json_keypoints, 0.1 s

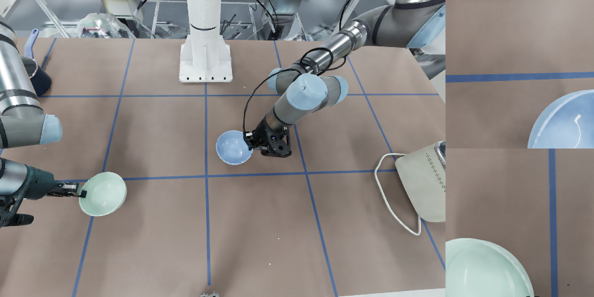R 671 -391 110, 0 24 -97, -2 -97 -24, 3. L 525 158 95, -1 -24 -97, -2 -97 24, 3. Camera 808 5 708, -42 7 -91, 6 100 5
{"right": {"points": [671.5, -420.3, 226.2, 671.7, -380.3, 112.5, 671.2, -402.4, 107.0]}, "left": {"points": [526.1, 186.8, 211.9, 525.0, 146.9, 98.1, 525.5, 169.5, 92.6]}}

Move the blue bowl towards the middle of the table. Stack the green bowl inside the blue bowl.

{"right": {"points": [671.5, -420.3, 226.2, 671.6, -381.7, 112.1, 671.2, -401.1, 107.3]}, "left": {"points": [459.0, 105.0, 214.6, 457.9, 66.4, 100.6, 458.3, 85.9, 95.8]}}
